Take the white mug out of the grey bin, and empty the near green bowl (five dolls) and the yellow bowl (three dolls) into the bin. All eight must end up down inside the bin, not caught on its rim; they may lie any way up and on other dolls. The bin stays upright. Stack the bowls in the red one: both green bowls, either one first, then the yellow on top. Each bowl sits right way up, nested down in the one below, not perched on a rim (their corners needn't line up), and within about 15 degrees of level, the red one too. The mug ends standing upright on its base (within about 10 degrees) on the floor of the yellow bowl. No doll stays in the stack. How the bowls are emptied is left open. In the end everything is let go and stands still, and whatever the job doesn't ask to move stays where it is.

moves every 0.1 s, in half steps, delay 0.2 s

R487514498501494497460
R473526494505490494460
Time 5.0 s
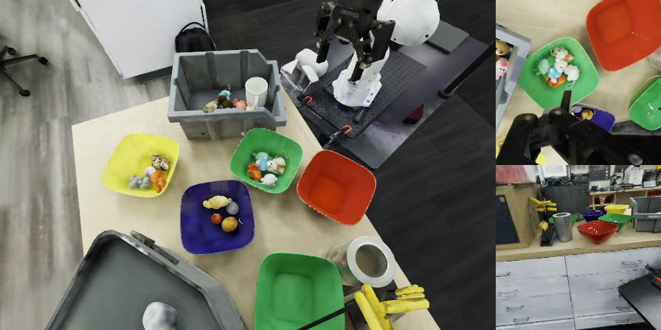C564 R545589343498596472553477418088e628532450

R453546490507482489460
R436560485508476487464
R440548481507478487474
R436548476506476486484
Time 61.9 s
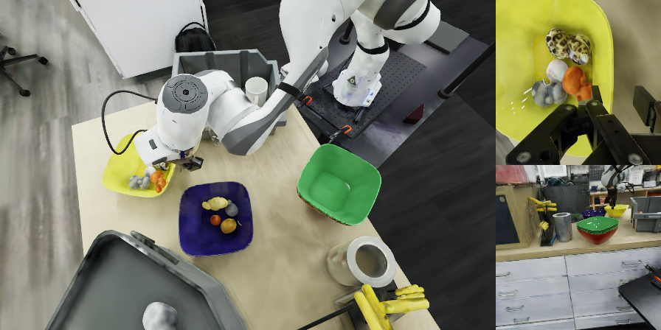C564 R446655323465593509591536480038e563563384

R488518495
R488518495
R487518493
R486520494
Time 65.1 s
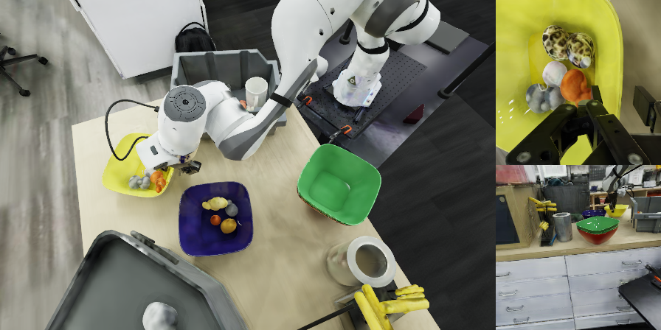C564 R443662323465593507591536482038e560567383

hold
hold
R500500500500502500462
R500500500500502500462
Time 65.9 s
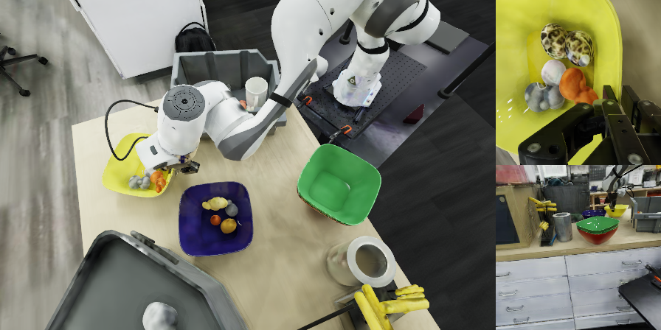C564 R443662322465593507592536481009e560567383

hold
hold
hold
hold
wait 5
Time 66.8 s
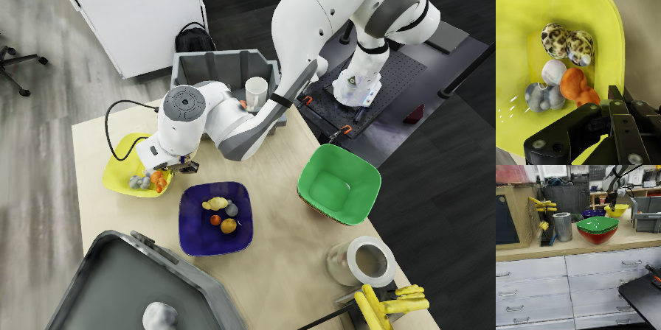C564 R443662322465593507592536482004e560567383

R499498504
R503494497
R508490491
R518470484
R527452479499502498497
R540420479
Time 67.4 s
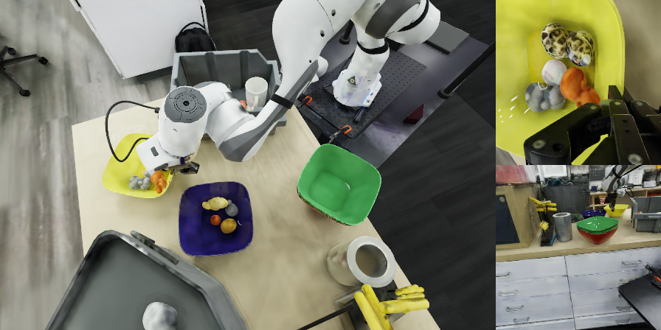C564 R444661321464593507592536482004e561567382

R551394484
R563366493497504497497
R573350500495504497497
R581344510494504495497
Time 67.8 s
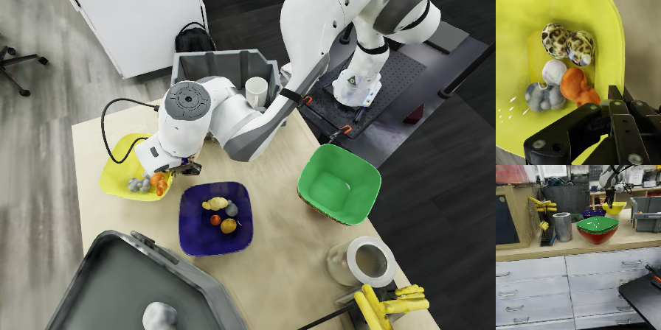C564 R447652317465593507592536483004e564563383

R588348520494504494497
R596360537488504489497
R600372550483504485497
R607390571472502479497
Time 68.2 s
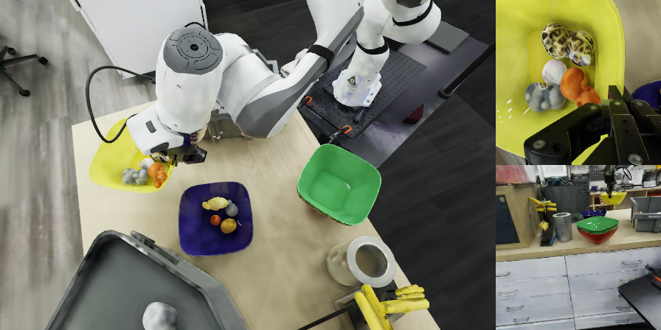C564 R455629315465594504592535482004e571553388

R615402585464502472497
R622412600456498468497
R601440579466496473497
R604442582464496474497
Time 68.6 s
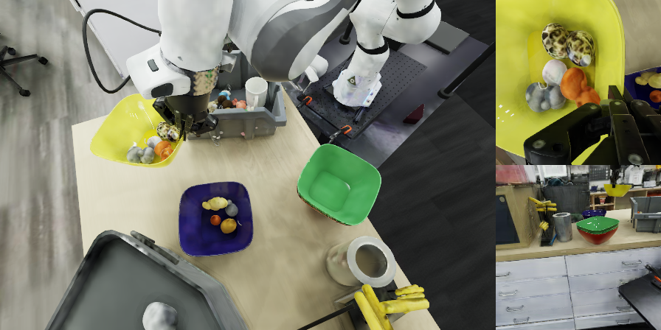C564 R465611324472596495593526476004e579542400

R600452571465496475497
R597456568465496475497
R592454572466496477497
R576464555474496483497
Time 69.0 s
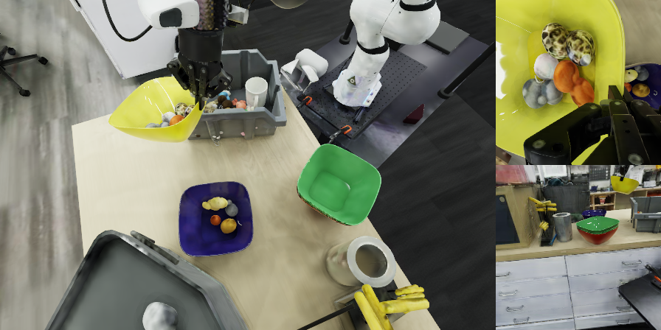C564 R475602336483596480595511472004e587534414

R571470559474496485497
R570474562474496485497
R571476572472496484497
R560482557477496488497
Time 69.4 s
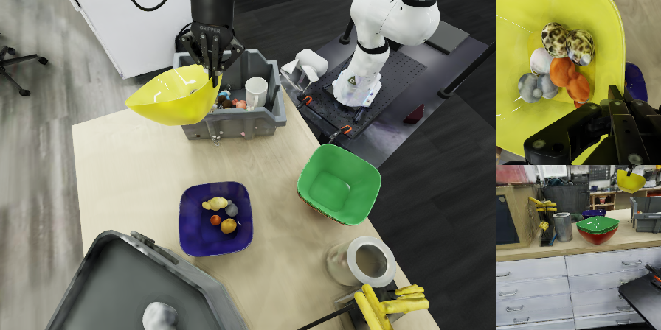C564 R482596346491595469596500472004e593530424

R557486562478496490497
R559490565480496490497
R560492575477496488497
R550494558481496492497
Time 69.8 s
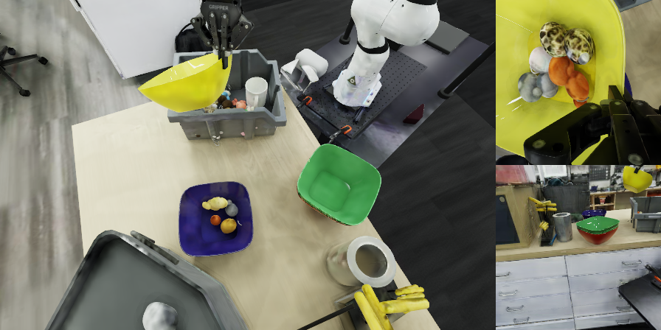C564 R487593356496592461596492472004e599529431

R547492561475498489497
R547492563472498486497
R541494550475496487497
R532490549468498485497
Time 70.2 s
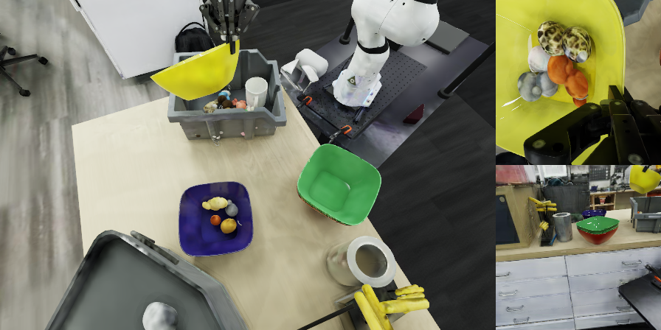C564 R491593367501589455595485473004e603529437

R525486540462498480497
R513484534454498475497
R500484534449498472497
R483488533449498472497
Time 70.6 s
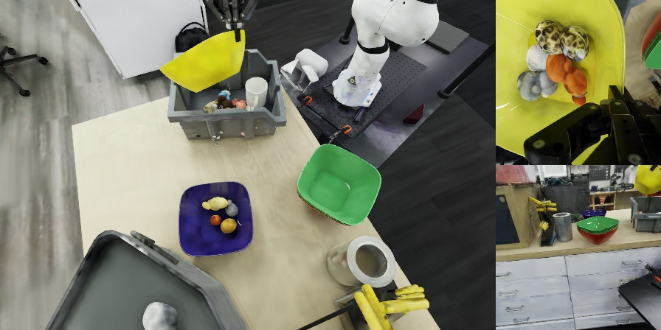C564 R494592376509582443593473476004e604529441

R470490532449498472497
R458496534451498471497
R451500539451498471497
R442508543451498471497
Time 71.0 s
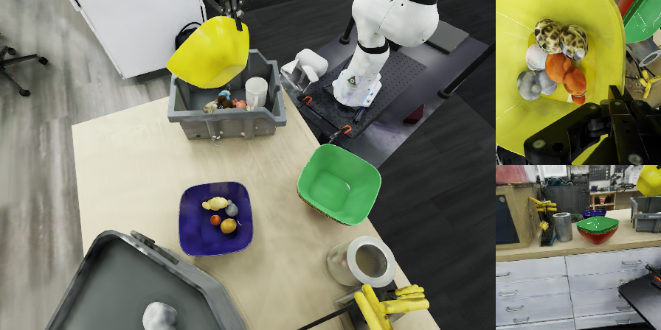C564 R494590384520563425588454485004e597530439

R438512549451498471497
R433516555451498471497
R433520559453498471497
R433522561454498473497
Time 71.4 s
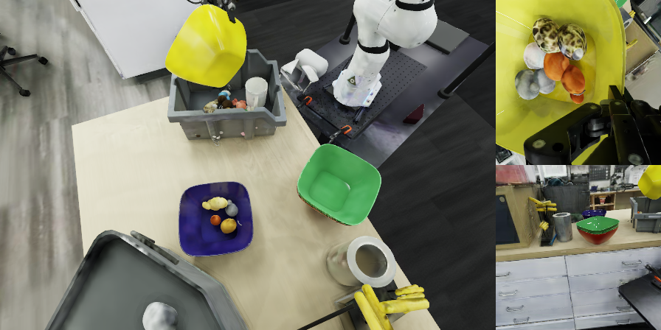C564 R489590391528539412579438498004e581534431

R438520557457498476497
R447514546465498482497
R456508539468498485497
R464500532473498488497
